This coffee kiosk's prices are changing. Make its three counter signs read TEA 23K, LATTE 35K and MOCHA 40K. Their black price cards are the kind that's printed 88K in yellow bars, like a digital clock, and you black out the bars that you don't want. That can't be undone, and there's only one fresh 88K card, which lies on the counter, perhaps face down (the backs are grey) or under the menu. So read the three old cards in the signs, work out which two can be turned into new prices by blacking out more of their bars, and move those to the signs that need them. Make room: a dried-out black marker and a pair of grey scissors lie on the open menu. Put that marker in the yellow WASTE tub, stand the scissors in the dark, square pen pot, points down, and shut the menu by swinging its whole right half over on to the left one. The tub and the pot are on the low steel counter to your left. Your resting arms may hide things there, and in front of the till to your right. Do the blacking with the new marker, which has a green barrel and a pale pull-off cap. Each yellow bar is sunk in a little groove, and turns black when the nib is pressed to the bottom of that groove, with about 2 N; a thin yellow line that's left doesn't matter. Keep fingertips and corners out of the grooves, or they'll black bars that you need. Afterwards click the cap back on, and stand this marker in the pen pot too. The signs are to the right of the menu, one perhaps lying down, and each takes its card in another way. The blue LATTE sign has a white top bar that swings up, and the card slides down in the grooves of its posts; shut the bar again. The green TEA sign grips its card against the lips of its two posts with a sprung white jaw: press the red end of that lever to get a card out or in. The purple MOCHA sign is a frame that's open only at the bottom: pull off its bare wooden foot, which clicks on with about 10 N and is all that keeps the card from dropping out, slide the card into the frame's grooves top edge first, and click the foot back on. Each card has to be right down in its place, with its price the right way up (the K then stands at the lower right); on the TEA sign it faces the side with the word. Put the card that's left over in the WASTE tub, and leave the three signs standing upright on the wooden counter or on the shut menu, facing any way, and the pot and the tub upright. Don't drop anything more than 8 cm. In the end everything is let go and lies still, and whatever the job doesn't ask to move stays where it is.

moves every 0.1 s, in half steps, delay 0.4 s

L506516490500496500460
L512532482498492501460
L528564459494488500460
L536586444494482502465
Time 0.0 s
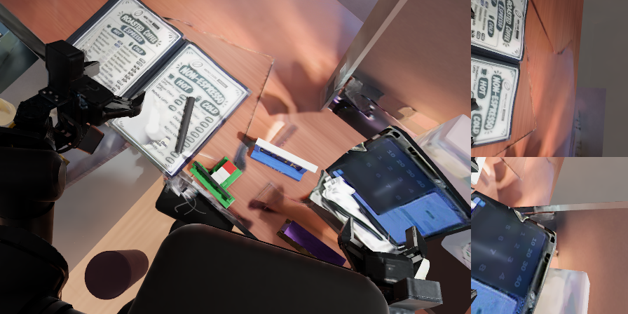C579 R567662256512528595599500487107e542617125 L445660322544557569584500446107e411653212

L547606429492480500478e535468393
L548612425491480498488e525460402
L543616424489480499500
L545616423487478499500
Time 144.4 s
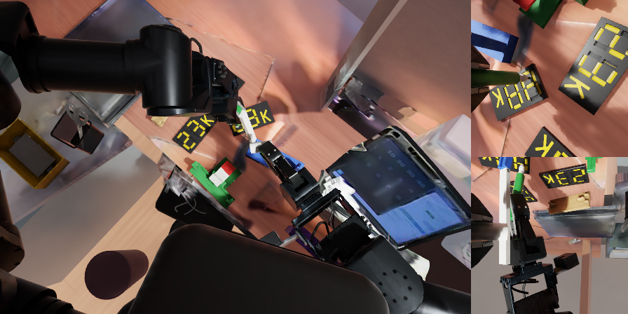C579 R514663287445527579481404519020e612624201 L501689311536593496509500600019e412607292

L504484493
L530480490
L529492492
L510506497
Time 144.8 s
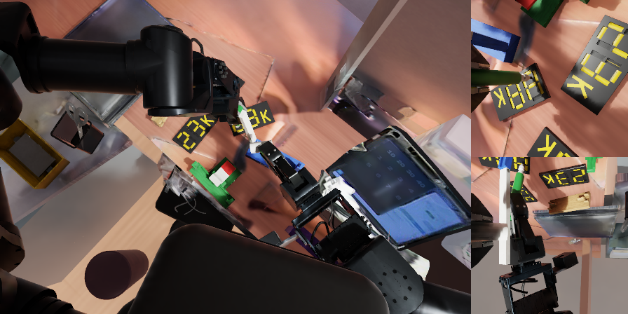C579 R514663287445527579481404519020e612624201 L501689311536593496509501600019e412607293

L499510502
L500506500
hold
hold
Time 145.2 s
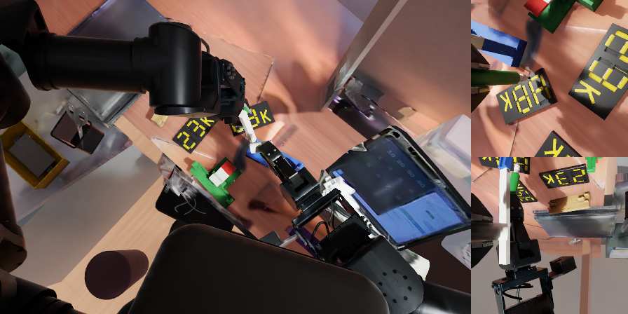C579 R514663287445527579481404519020e612624201 L504687310535594496509501600019e415607294

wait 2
L504502499
L508504500
L506508500
L502512499
L500516500
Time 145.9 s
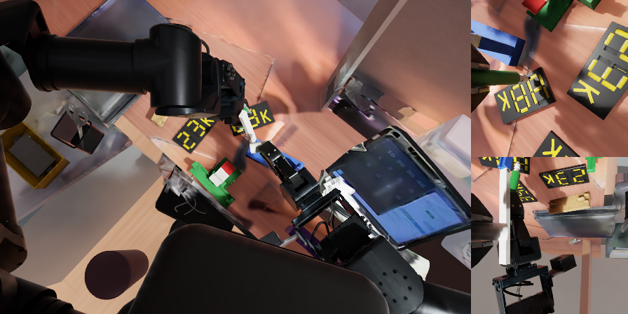C579 R514663287445527579481404519020e612624201 L504688310535594496509501600019e415608294

L500520500
L498516499
L493514498
L491498498
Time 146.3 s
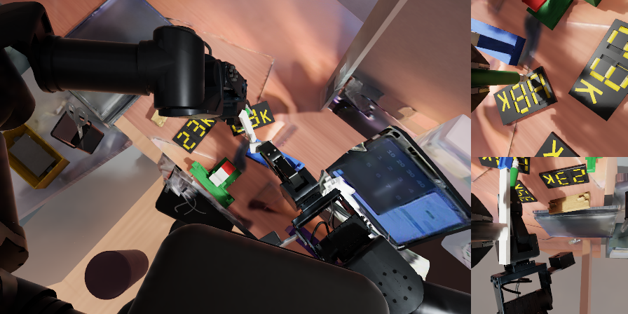C579 R514663287445527579481404519020e612624201 L505690310535594496509501600019e416609294

L489484497
L506476515
L532470539
L541484549
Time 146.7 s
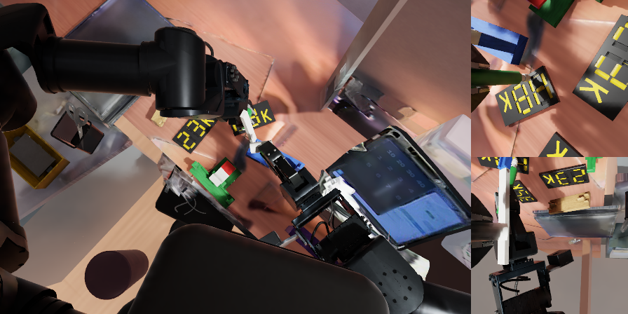C579 R514663287445527579481404519020e612624201 L507690310536593496509501600019e417609294

L538498548
L521510525
L507512509
L498508501
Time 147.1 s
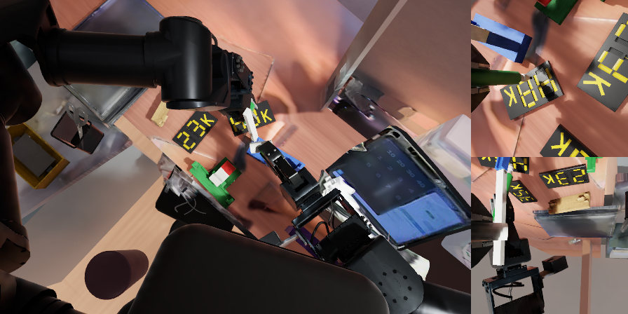C579 R514663287445527579481404519020e612624201 L509687314535594496509501600019e420607295

L498504501
hold
hold
hold
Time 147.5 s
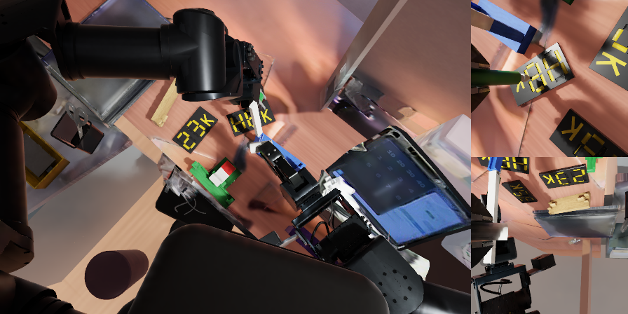C579 R514663287445527579481404519020e612624201 L513688318535594496508501600019e424607297

hold
L504506499
L506510498
L503516497
L501520498
L499514498
L498512499
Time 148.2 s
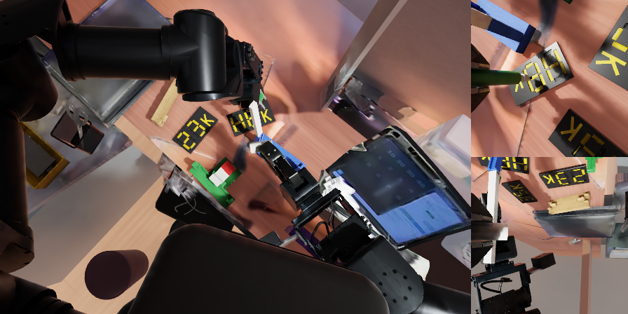C579 R514663287445527579481404519020e612624201 L513689318535594496508501600019e425608297

L494496500
L493480498
L494462500
L503450503
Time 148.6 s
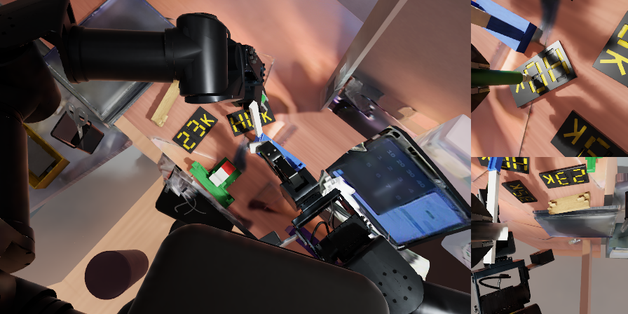C579 R514663287445527579481404519020e612624201 L514690318536593496509501600019e425608296

L503466503
L502486501
hold
hold
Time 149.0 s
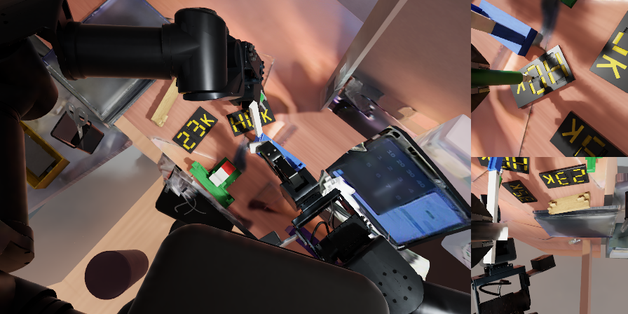C579 R514663287445527579481404519020e612624201 L513686318534594496508501600019e425607297

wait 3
L489502491
L477506484
L460514469
L450518460
L460522468
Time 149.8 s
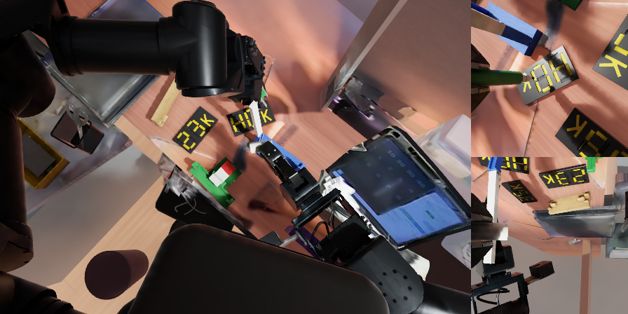C579 R514663286445527579481404519020e612624201 L513683318535594496509501600019e424605297

L476524482
L491516490
L496508495
hold
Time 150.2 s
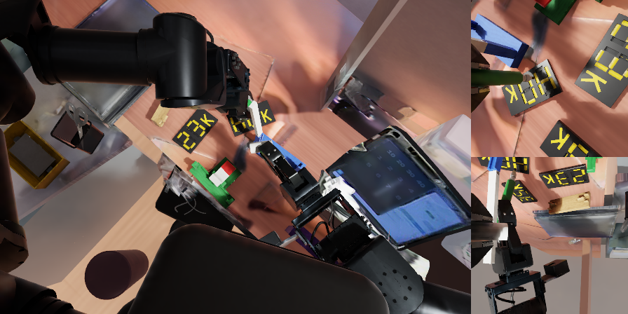C579 R514663286445527579481404519020e612624201 L505685312535594496508501600019e417606295

hold
L499506498
L498512499
L498520499
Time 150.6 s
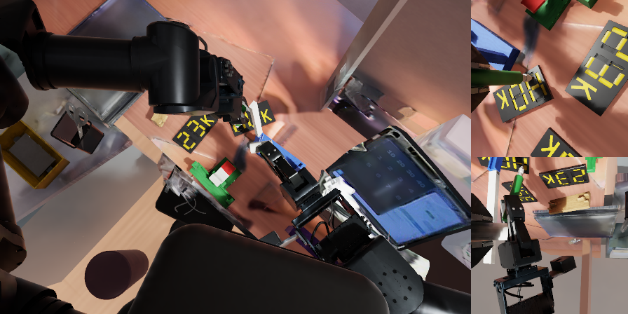C579 R514663286445527579481404519020e612624201 L503687311535594496508501600019e414607293

L496524501
L498516501
L496514499
L494496500
L492480500
L496462499
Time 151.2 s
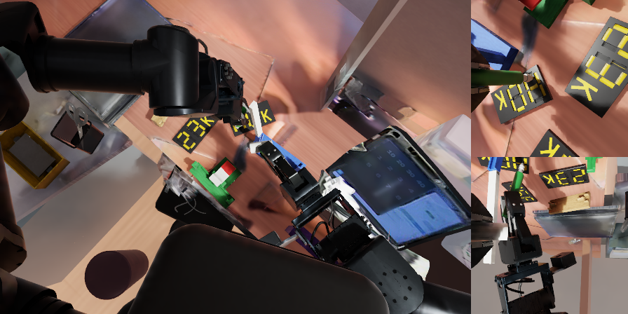C579 R514663286445527579481404519020e612624201 L504689311536593496509501600019e414608293

L503450503
L504470505
L502488506
hold
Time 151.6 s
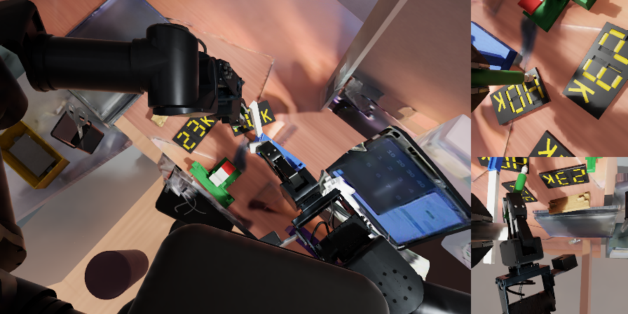C579 R514663286445527579481404519020e612624201 L503687310534594495509502600019e414607293

hold
hold
hold
L504522501
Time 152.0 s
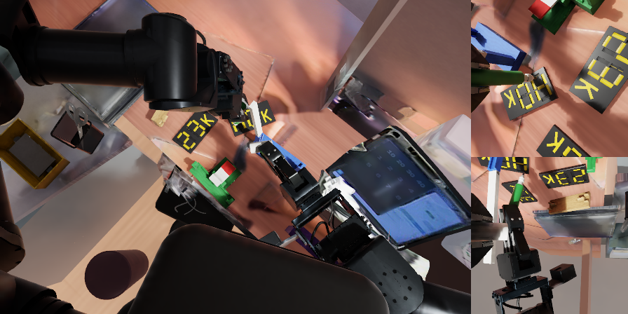C579 R514663286445527579481404519020e612624201 L503682311535594496509501600019e414605294

L511544501
L507542496
L501526496
L500520500
L500524500
L500518500
L496514499
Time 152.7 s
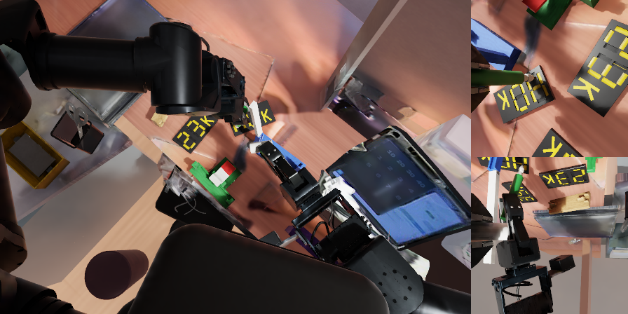C579 R514663286445527579481404519020e612624201 L504688311535594496509501600019e415608294

L491496498
L489480499
L494462500
L503450503
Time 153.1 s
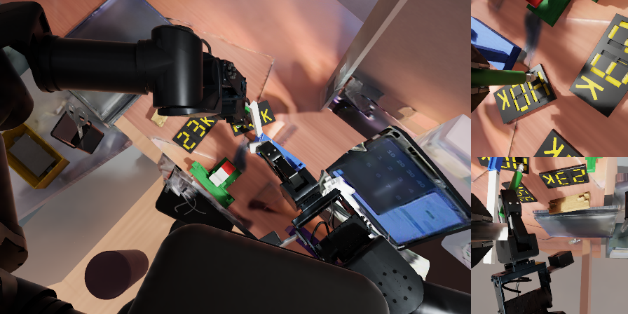C579 R514663286445527579481404519020e612624201 L505689311536593496509501600019e415608294

L503468503
L503488503
hold
hold
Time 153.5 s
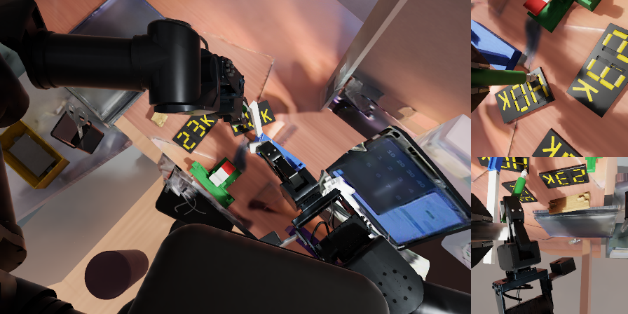C579 R514663286445527579481404519020e612624201 L504685310534594496509502600019e415607294

L504522499
L510546497
L507544494
L500526494
L500520500
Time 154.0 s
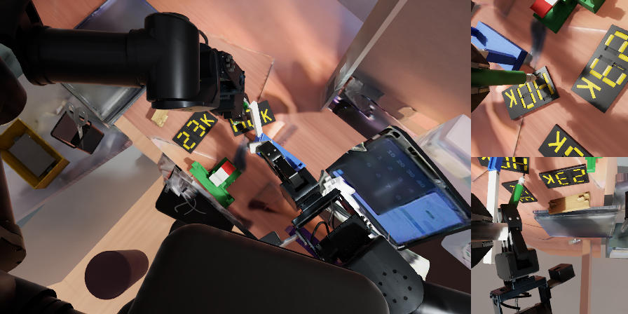C579 R514663286445527579481404519020e612624201 L504683311535594496509501600019e415606294

L500526500
L500520500
L498512499
L496494499
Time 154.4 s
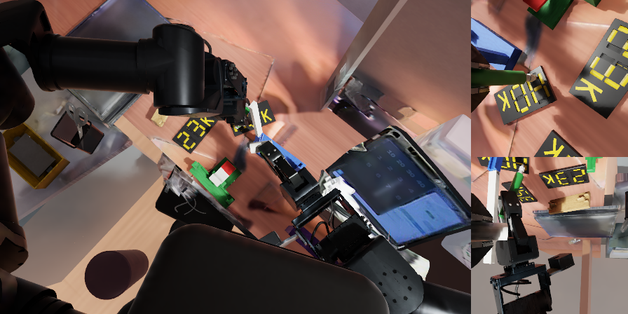C579 R514663286445527579481404519020e612624201 L505689310535594496509501600019e416608294

L496476501
L499458502
L504450505
L503468503
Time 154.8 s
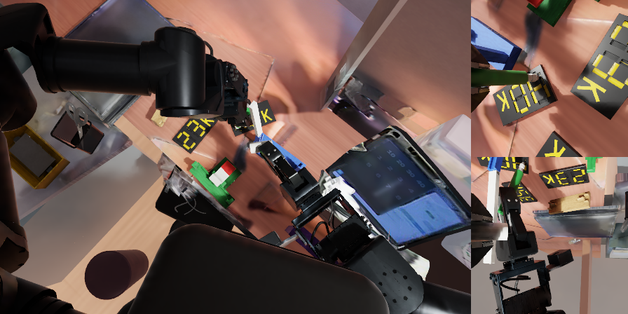C579 R514663286445527579481404519020e612624201 L506690310535593496509501600019e416609294

L502488501
hold
hold
hold
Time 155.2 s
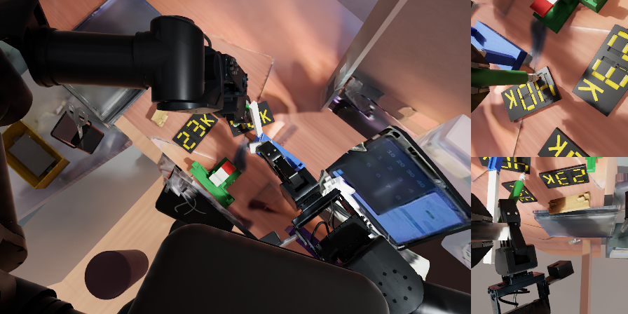C579 R514663286445527579481404519020e612624201 L505684310534594496509501600019e416606294

L484494509
L467486517
L454478527500498500490
L446474529498496499490
L454480515483480492490
L468488496470466488490
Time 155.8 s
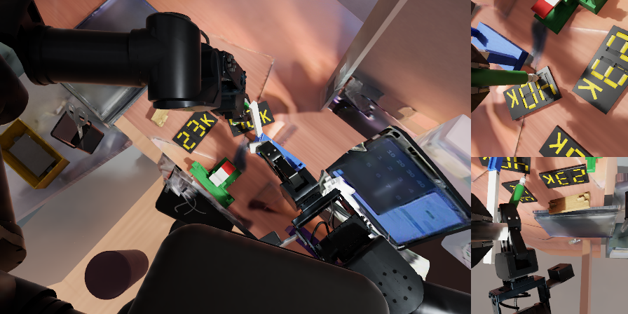C579 R514663286445527579481404519020e612624201 L503682311535594496509501600019e414605294

L477494486462458483490
L481496483459454480490
L480500481457452481490
L480502481458452483490
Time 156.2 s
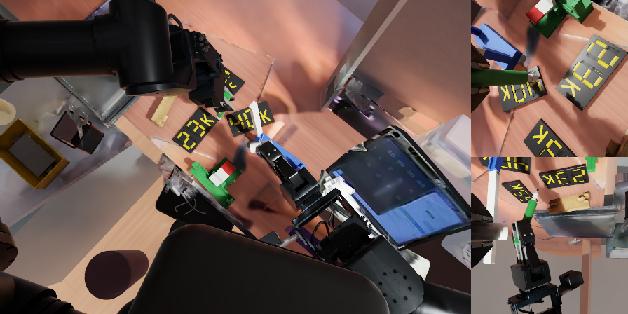C579 R514663286445527579481404519020e612624201 L495678314538592490500511599019e405602291

L480502479458452483490
L478502479456454483490
L476504480456454483490
L478504479456452483490
